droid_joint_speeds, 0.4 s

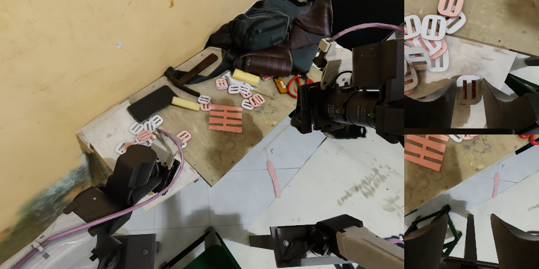R joints 11 64 64 -51 1 0, 268 -219 200, 62 10 -78, 18 -98 1, 61. L joints -35 50 17 -9 0 0, 202 128 43, 61 -42 -67, -57 -82 -1, 36. Camera 25 56 619, 44 -5 -89, -5 -100 3

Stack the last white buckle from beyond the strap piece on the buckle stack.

[0.00, 0.00, 0.00, 0.00, 0.00, 0.00, 0.30, 0.02, 0.08, 0.01, -0.01, 0.04, 0.02, 1.00]
